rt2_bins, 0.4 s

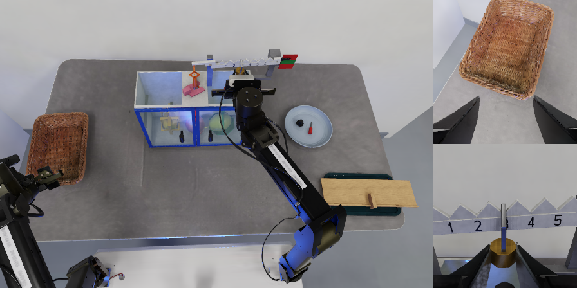R 523 -134 368, 99 1 -15, 1 -100 0, 24. L 254 435 251, 57 26 -78, 42 -91 0, 53. Camera 7 -18 1002, 42 -6 -91, -3 -100 5

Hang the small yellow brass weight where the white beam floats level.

0 128 128 125 128 128 128 255 128 128 128 128 128 128 97
